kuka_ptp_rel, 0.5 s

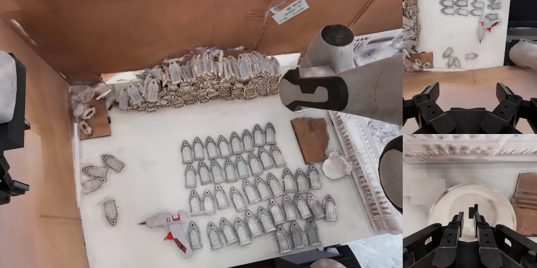R joints 2 27 -8 -123 -1 152 40, 572 -356 43, 3 -8 -100, -100 -1 -3, 17. L joints 0 -32 -1 -117 0 83 44, 358 274 511, -4 2 -100, -100 0 4, 85. Camera 215 44 901, 31 -6 -95, -19 -98 0

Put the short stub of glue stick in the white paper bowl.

R: PTP_REL {A1 0.61, A2 -6.11, A3 -0.34, A4 -2.51, A5 -1.16, A6 -3.52, A7 0.85}
